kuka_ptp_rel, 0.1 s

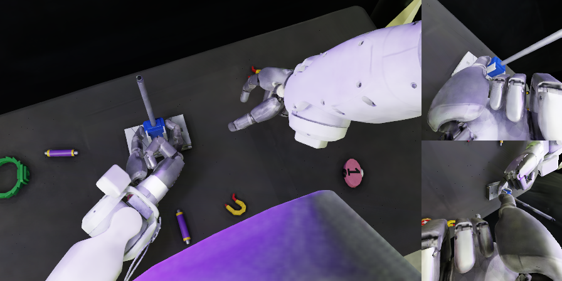R joints 138 -11 -82 109 20 -22 -1, 456 -146 147, 5 57 -82, -66 63 41, 72, tips -39 -54 204, -36 -137 202, -14 -76 99, 6 -79 90, 22 -88 79. L joints 40 -32 21 81 110 -3 -11, 525 19 82, 99 -11 2, -11 -99 -1, 40, tips -48 72 198, -44 122 198, -18 73 100, 1 74 93, 22 80 85. Camera 187 29 789, 35 -14 -93, -37 -93 0

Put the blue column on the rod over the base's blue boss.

R: GRIP(73.7)
L: PTP_REL {A1 -0.02, A2 0.07, A3 -0.03, A4 -0.21, A5 -0.05, A6 0.00, A7 -0.16}
L: GRIP(0.0)
